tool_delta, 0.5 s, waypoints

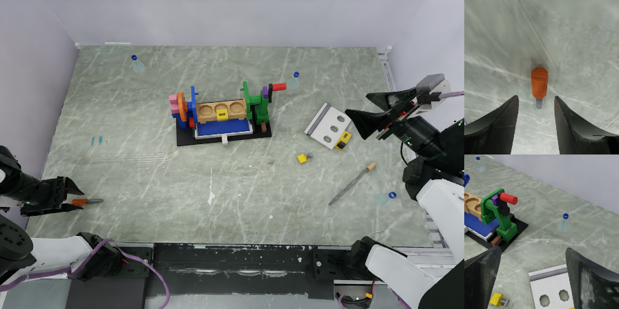R 296 488 333, -62 0 78, 78 0 62, 68. L -424 690 155, 1 100 -2, -13 2 99, 37. Camera 720, 0 92 39, 100 0 0

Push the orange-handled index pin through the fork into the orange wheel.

R501500500500500501501 L503503514498501503499
